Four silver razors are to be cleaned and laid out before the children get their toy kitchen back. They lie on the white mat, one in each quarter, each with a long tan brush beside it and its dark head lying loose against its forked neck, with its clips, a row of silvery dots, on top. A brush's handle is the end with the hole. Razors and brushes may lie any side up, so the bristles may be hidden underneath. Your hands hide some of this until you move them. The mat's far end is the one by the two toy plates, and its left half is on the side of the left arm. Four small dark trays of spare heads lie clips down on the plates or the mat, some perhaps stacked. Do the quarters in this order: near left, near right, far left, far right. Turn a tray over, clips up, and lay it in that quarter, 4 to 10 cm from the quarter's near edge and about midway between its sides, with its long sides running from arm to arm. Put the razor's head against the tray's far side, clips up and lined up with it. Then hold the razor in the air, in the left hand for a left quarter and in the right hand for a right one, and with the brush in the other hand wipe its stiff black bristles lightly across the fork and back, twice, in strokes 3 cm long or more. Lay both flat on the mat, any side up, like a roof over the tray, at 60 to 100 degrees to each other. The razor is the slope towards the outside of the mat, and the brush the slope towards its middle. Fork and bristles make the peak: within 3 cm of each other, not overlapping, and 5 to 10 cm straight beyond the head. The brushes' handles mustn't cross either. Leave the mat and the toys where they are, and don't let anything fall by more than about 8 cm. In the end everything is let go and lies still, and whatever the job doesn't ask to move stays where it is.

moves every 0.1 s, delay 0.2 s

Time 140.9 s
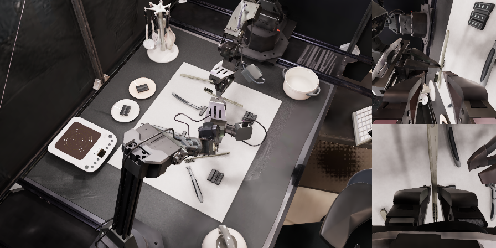C556 R527732433489595471556530577008 L528726422522532592503406533028

R495496498 L511505509501501503500
R496497499 L509502509502501502500
R498498500 L507501507
L506500507
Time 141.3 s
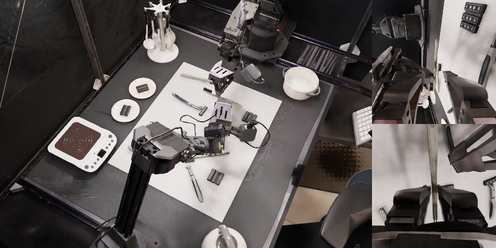C556 R526732433489595470556531577008 L531729424522533592508406532028

L506500507
L506500508
L506501507
L503499506
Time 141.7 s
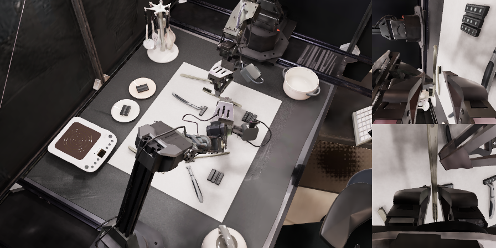C556 R526732433489595470556531577008 L533730426522533592508406532028

L502498504
L502497502
L502497502
L502497502
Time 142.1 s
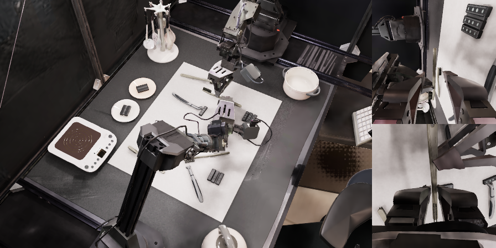C556 R526732433488595470556531577008 L533730427522533592509406532028

L501497501
L501498501
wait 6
L500499500501500500472
L500499500501500500472
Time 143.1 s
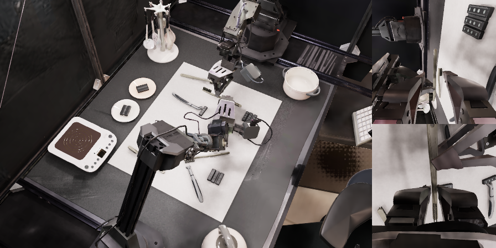C556 R526731433488595470556531577008 L534730428522533592509405531028

L500499500501500500485
hold
hold
hold
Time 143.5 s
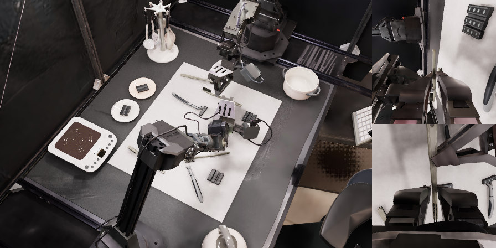C556 R526731433488595470556531577008 L534730428522532592509405531003

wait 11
R501501500501500499516
R500501500501500500516
R500501500501500500511
L501502499
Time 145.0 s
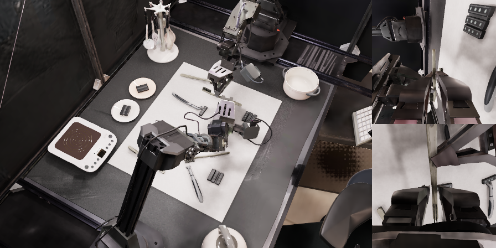C556 R526732433488595471556531577021 L534729428522531593509405529003

L500502499
L501502499
L500502499
L496500493497502502498
